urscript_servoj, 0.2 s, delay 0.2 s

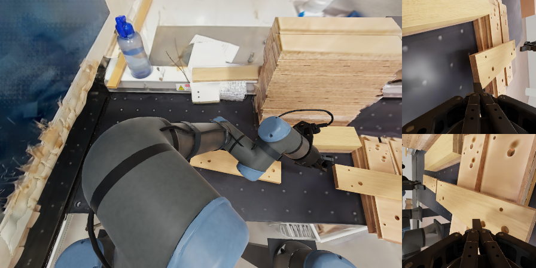R joints -152 -132 -68 -117 118 -77, 246 -791 117, 12 79 -61, 8 -62 -78, 0. L joints -133 -126 -102 -7 50 -38, 305 -409 116, -13 -77 -62, -27 -58 77, 0. Camera 78 4 742, 48 4 -87, 5 -100 -1
servoj([-2.6604, -2.3029, -1.1920, -2.0368, 2.0660, -1.3383]) # right
rq_move(254) # right
servoj([-2.3275, -2.1913, -1.7814, -0.1293, 0.8709, -0.6715]) # left
rq_move(255) # left

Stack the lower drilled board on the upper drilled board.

servoj([-2.6311, -2.2122, -1.3330, -1.9212, 2.0664, -1.3638]) # right
rq_move(255) # right
servoj([-2.2995, -2.1376, -1.8299, -0.1969, 0.8882, -0.5371]) # left
